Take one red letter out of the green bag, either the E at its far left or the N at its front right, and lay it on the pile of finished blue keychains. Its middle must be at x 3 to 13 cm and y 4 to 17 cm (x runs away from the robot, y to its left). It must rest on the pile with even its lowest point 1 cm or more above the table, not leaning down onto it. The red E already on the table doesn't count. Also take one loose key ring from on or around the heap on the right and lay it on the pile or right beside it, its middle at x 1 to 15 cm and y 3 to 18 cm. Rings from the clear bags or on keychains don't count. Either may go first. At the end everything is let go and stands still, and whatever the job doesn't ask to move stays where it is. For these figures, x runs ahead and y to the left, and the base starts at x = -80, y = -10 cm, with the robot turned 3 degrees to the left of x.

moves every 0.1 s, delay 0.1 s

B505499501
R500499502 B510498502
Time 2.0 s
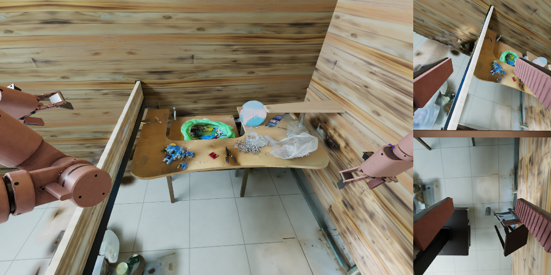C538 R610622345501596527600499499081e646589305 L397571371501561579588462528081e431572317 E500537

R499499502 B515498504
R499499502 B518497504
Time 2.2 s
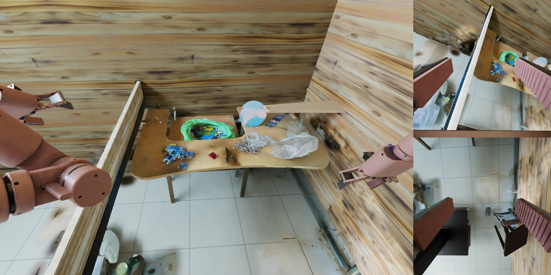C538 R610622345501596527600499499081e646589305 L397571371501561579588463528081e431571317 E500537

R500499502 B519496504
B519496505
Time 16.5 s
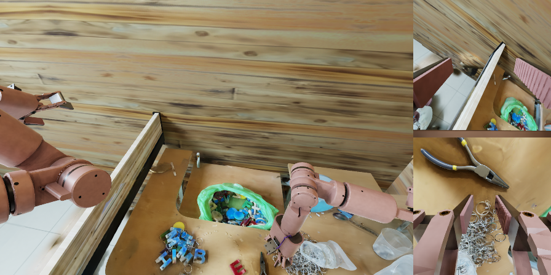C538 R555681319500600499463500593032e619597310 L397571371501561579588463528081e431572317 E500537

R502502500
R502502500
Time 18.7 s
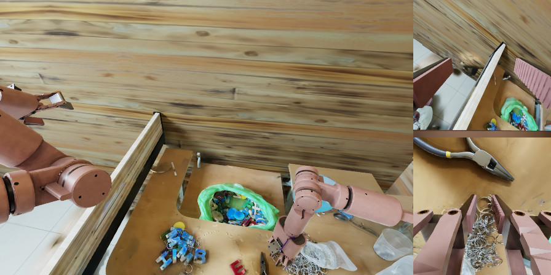C538 R558684319499600500463500593023e622598308 L397571371501561579588463528081e431572317 E500537

R498495499
R496491501
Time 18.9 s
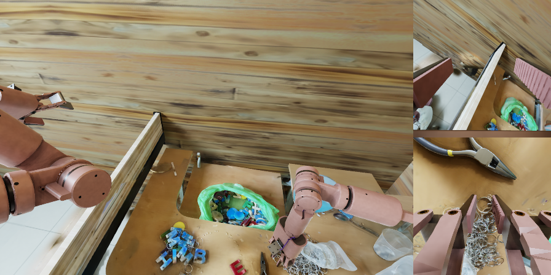C538 R559684319500600500464500593023e622598308 L397571371501561579588463528081e431572317 E500537

R495487502
R494487502
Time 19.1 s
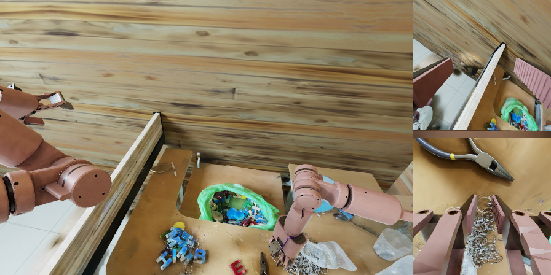C538 R558682319500600499464501593023e621597309 L397571371501561579588463528081e431572317 E500537

R494487502
R494487502
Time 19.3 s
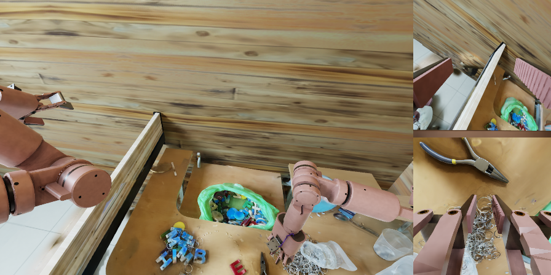C538 R557679319500600499464501593023e620596310 L397571371501561579588463528081e431572317 E500537

R494487503
R495487503
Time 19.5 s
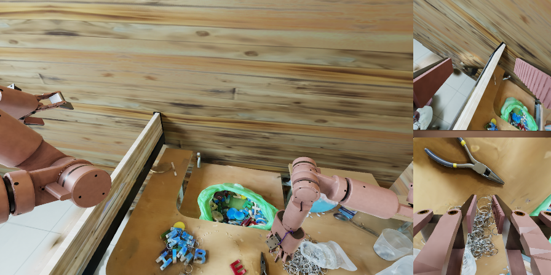C538 R556676320500600499464501593023e619596311 L397571371501561579588463528081e431572317 E500537

R496489502
R497495501
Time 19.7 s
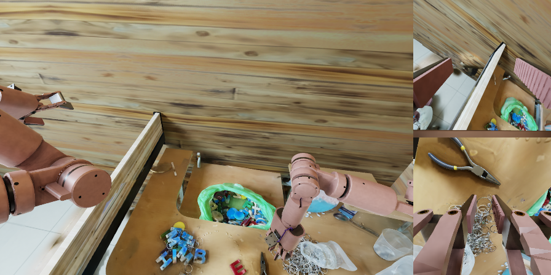C538 R555674320500600499464501593023e618595312 L397571371501561579588463528081e431572317 E500537

hold
hold
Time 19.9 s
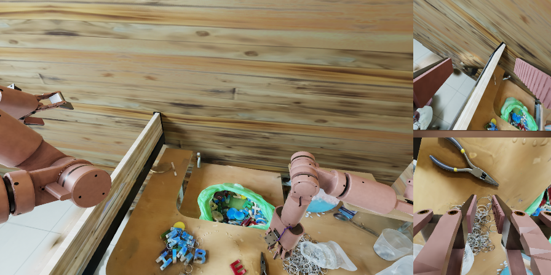C538 R554673320500600499464501593023e618594313 L397571371501561579588463528081e431572317 E500537

hold
R494499502500502502500e499501500
R479500510500510505500e491503500
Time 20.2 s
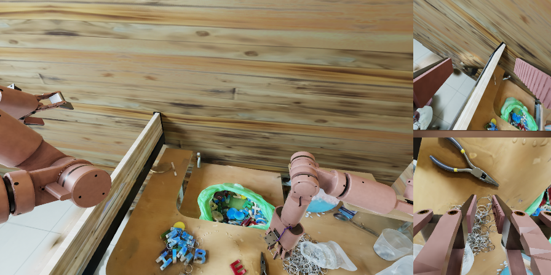C538 R554673321500600500464500593023e617594313 L397571371501561579588463528081e431572317 E500537

R460501520500520508500e480506499
R444500526500527511500e471508498
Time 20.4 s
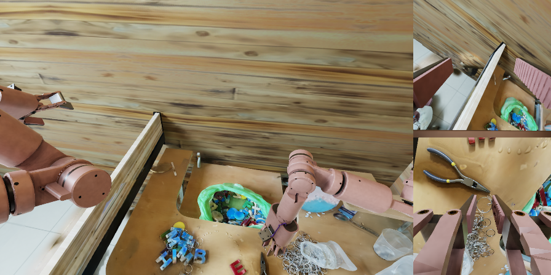C538 R547673324495600500475499597023e614595313 L397571371501561579588463528081e431572317 E500537

R434499529498532514500e466509497
R431499530495535515500e462509494
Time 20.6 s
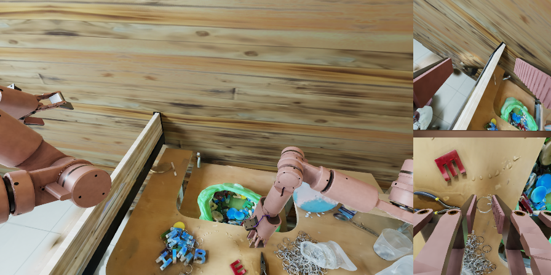C538 R534673331485599502499498600023e608597312 L397571371501561579588463528081e431572317 E500537

R433500528493537514500e459507492
R435501522490537514500e458505491
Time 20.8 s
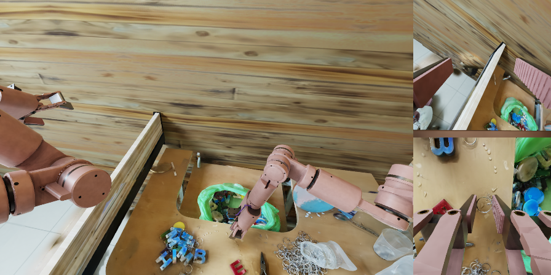C538 R519673338475597504528503596023e599599311 L397571371501561579588463528081e431572317 E500537

R442503514488535512500e461503490
R451504508488531510500e464501489
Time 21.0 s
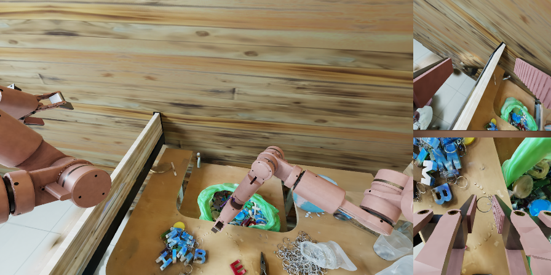C538 R505673343466594505553515583023e590600309 L397571371501561579588463528081e431572317 E500537

R460505502490525508500e471501489
R471505498491518505500e478499492
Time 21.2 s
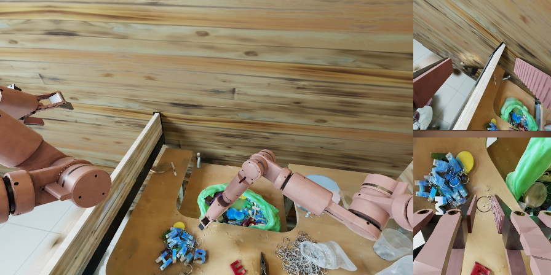C538 R495674345461592505569526567023e583600307 L397571371501561579588463528081e431572317 E500537

R483503497494509503500e487499495
R494501499498503501500e496500498
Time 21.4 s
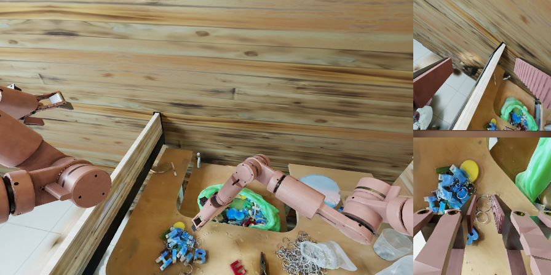C538 R491675344459591504575531558023e579600305 L397571371501561579588463528081e431572317 E500537

hold
hold
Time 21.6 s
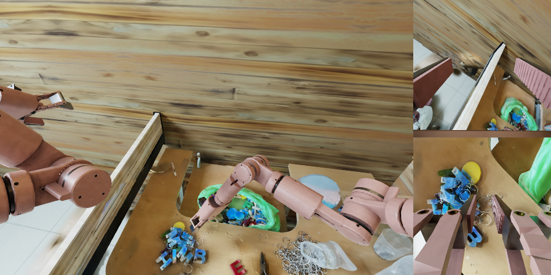C538 R489676344458591504576533556023e578600305 L397571371501561579588463528081e431572317 E500537

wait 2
R500506501e500502498
R502516502e499503497
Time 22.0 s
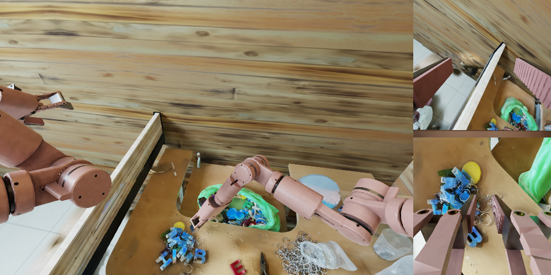C538 R489676344458591504576533556023e578600305 L397571371501561579588463528081e431572317 E500537

R502517501e500503497
R502509500e500502498
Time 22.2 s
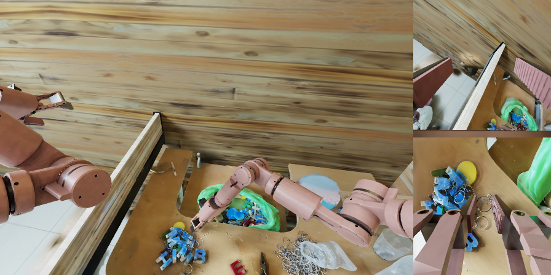C538 R489679345458591504576533556023e578600304 L397571371501561579588463528081e431572317 E500537

hold
hold
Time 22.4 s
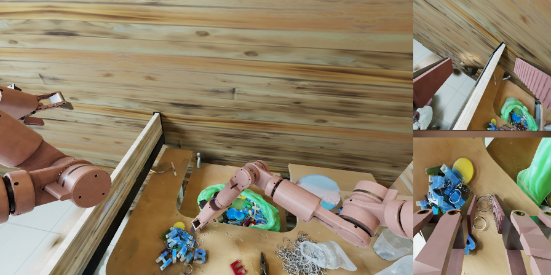C538 R490681345458591504576533556023e578601304 L397571371501561579588463528081e431572317 E500537

hold
hold
R500500500500500500514
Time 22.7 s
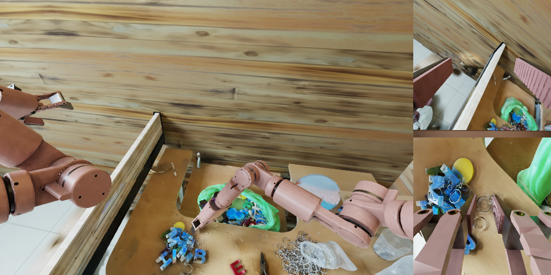C538 R490681345458591504576533555023e578601304 L397571371501561579588463528081e431572317 E500537

R500500500500500500509
R500499500500500500505
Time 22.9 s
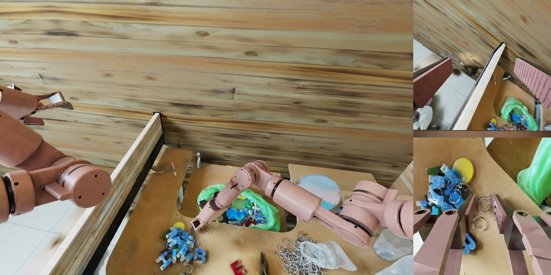C538 R490681345458591504576533556029e578601304 L397571371501561579588463528081e431572317 E500537

hold
hold
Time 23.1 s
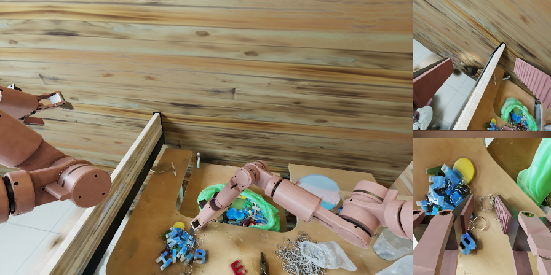C538 R490681345458591504576533556032e578601304 L397571371501561579588463528081e431572317 E500537

hold
R502495501
R504489501
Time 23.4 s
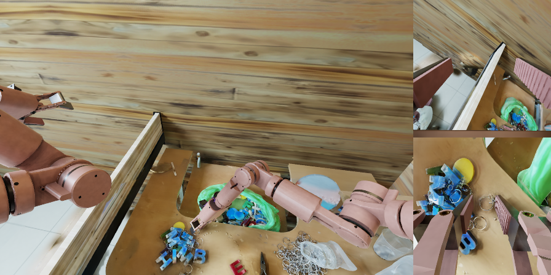C538 R490680345458591504576533556032e578601304 L397571371501561579588463528081e431572317 E500537

R504488501
R504488502501500501492
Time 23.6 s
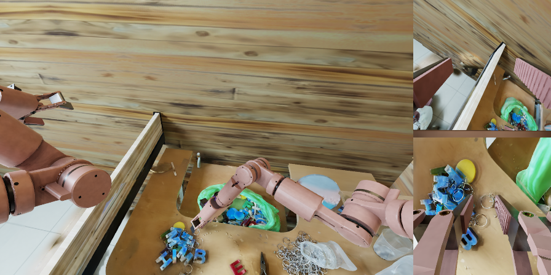C538 R490679345458591504576533556032e578601304 L397571371501561579588463528081e431572317 E500537

R505488503501500501492
R506488503
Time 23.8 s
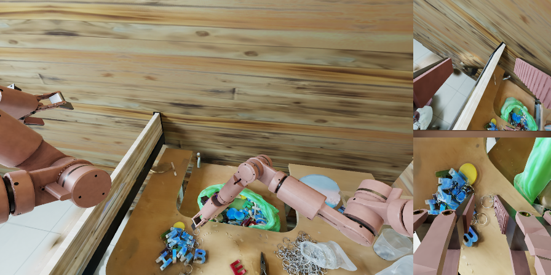C538 R491675345457590505576533556027e581601305 L397571371501561579588463528081e431572317 E500537

R505487503
R504488503
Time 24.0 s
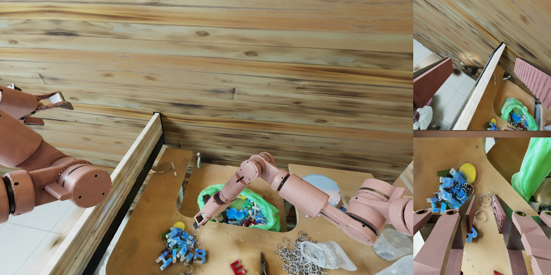C538 R493673345457590504576533556024e582601306 L397571371501561579588463528081e431572317 E500537

R504488503
R505487503
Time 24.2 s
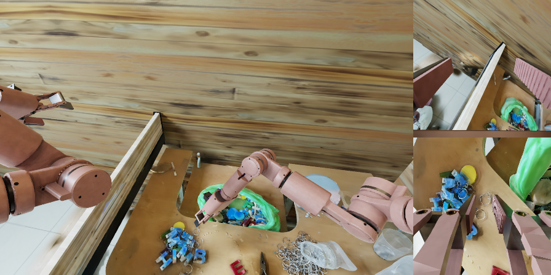C538 R493671346457590504576533556024e583600306 L397571371501561579588463528081e431572317 E500537

R505487504
R503492502
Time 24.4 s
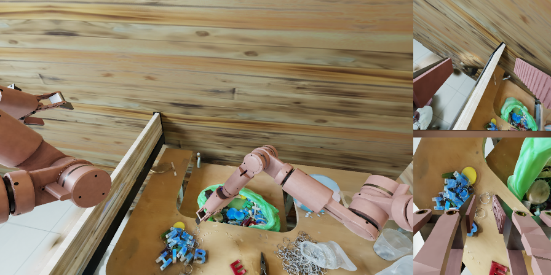C538 R495668347457590504576533556024e584600307 L397571371501561579588463528081e431572317 E500537

R501498501
hold
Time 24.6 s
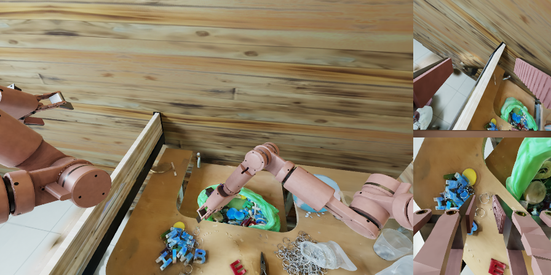C538 R495666347457590504576533556024e584599308 L397571371501561579588463528081e431572317 E500537

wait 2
R501501500500501499500e499499500
R504503501499504498500e498499500
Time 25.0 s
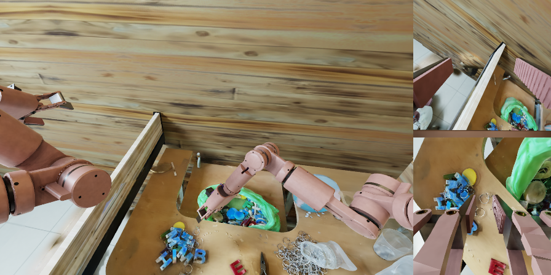C538 R495666347457590505576533556024e584599308 L397571371501561579588463528081e431572317 E500537

R508506502498507496500e498500499
R513510503498510494500e497500499
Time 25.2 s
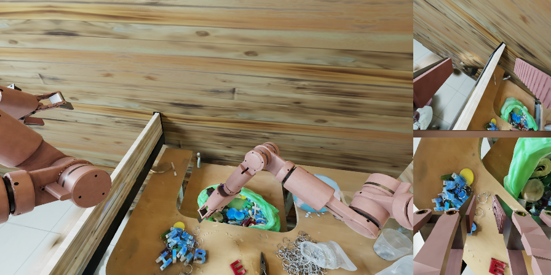C538 R496667347459591505578533554024e584599308 L397571371501561579588463528081e431572317 E500537

R517511504498513494500e498501498
R521513505497516493500e498502498
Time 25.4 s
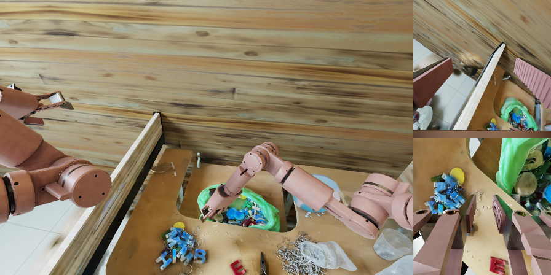C538 R500669349464593507585529544024e584599308 L397571371501561579588463528081e431572317 E500537

R524514506497518492500e496501498
R526513507498520491500e495501497
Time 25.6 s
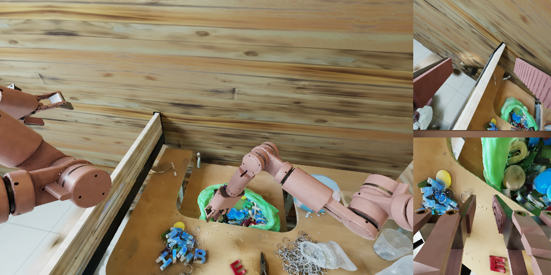C538 R505672350471595509592525532024e583600307 L397571371501561579588463528081e431572317 E500537

R528512508500522490500e495501497
R530510508501523491500e496501497
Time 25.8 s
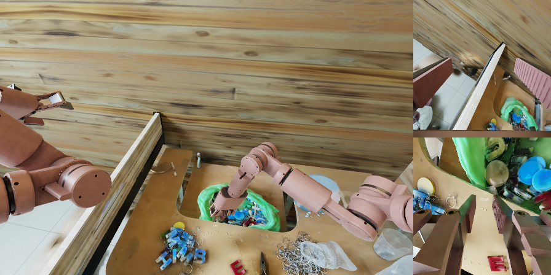C538 R511675352480597512597518515024e582600307 L397571371501561579588463528081e431572317 E500537

R531509509502524491500e497502497
R531507509503525492500e495501497
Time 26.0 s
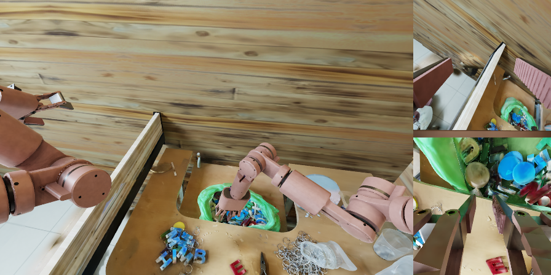C538 R518677354490598516599511497024e581600306 L397571371501561579588463528081e431572317 E500537

R530504509504524493500e496501497
R530503508504523493500e495501497
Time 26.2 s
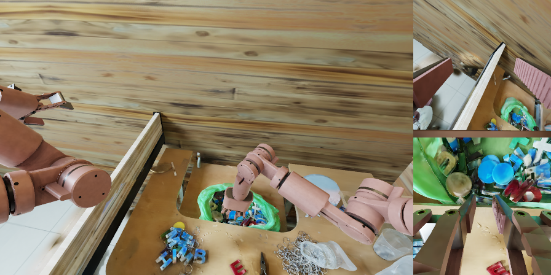C538 R525679356499598519597505477024e581601305 L397571371501561579588463528081e431572317 E500537

R528501507505522493500e495500497
R526499507506520494500e496500497
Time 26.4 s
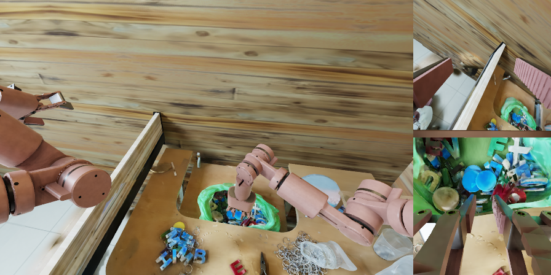C538 R531679357506598521593502464024e580601305 L397571371501561579588463528081e431572317 E500537

R523497507506518495500e497501498
R519497505506515496500e497501498
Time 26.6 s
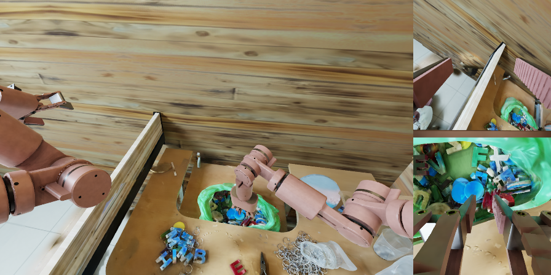C538 R538679359516596524585499447024e579601304 L397571371501561579588463528081e431572317 E500537

R515497504505512497500e499501498
R511498503504509498500e499501499
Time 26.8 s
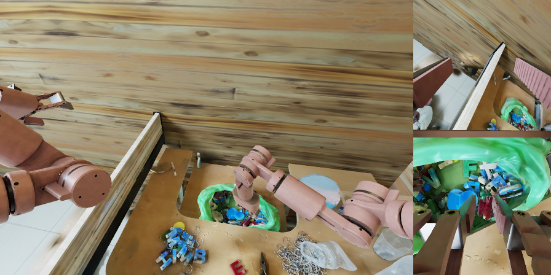C538 R542678360522594526578499438024e578601304 L397571371501561579588463528081e431572317 E500537

R506499501502505499500e500501499
R502500500e500500500
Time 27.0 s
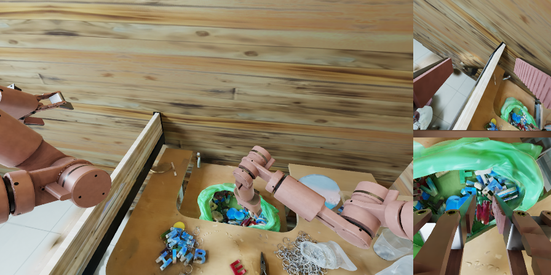C538 R544678360524593527575500433024e578601304 L397571371501561579588463528081e431572317 E500537

hold
hold
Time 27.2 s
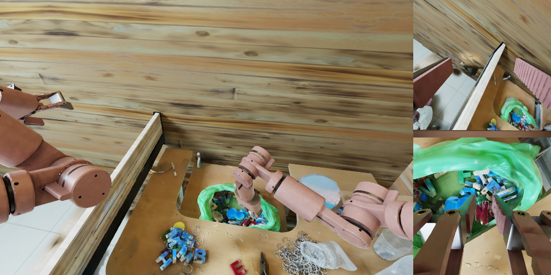C538 R544678360525593527574499433024e578601303 L397571371501561579588463528081e431572317 E500537

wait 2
R499504498500501500500e498501498
R497514494500503500500e494502495
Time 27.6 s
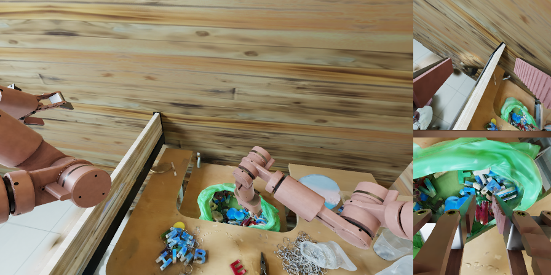C538 R544679360525593527574500432024e578601303 L397571371501561579588463528081e431572317 E500537

R497515493500504500500e493502494
R499507496e497501497
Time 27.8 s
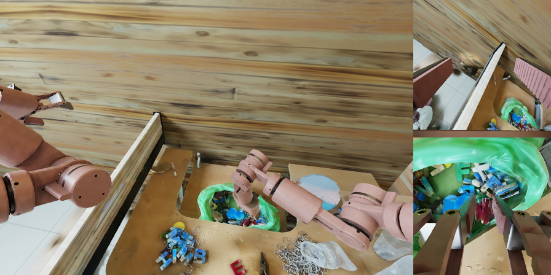C538 R543682359526593526572500430024e576601302 L397571371501561579588463528081e431572317 E500537

hold
hold
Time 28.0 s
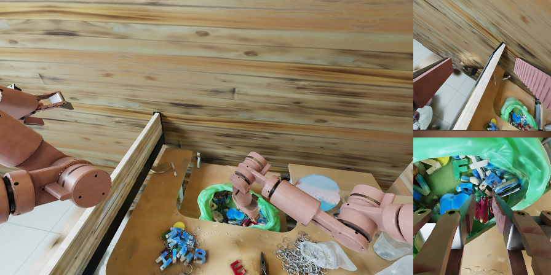C538 R543683358526593526571500430024e576602302 L397571371501561579588463528081e431572317 E500537

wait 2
R498505500
R497511500501499500500
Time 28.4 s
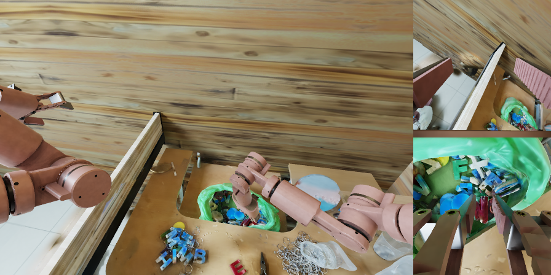C538 R543683358526593526571500430024e575602302 L397571371501561579588463528081e431572317 E500537

R498508499
R499506499
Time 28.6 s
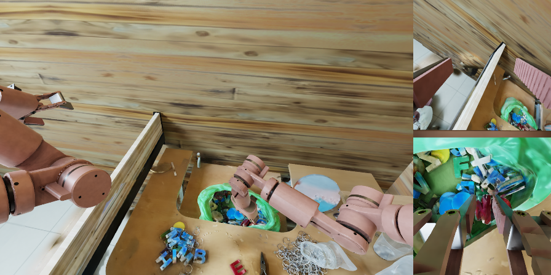C538 R542685358526593527572500430024e575602301 L397571371501561579588463528081e431572317 E500537

R499506499
R499506500
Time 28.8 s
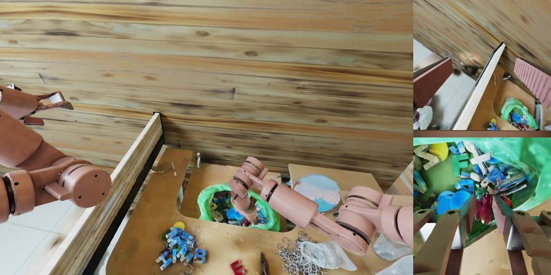C538 R542686358526593527572500430024e574602301 L397571371501561579588463528081e431572317 E500537

R498505502
R497504502500500500495
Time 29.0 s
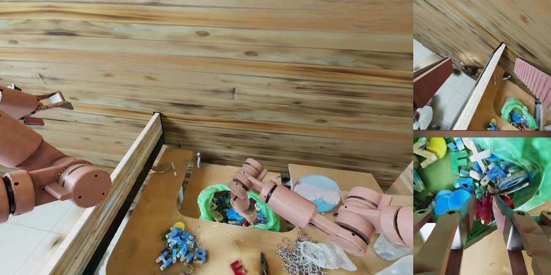C538 R542688358526593527572500430024e574602300 L397571371501561579588463528081e431572317 E500537

R497504502500500500495
R498502502500500500483
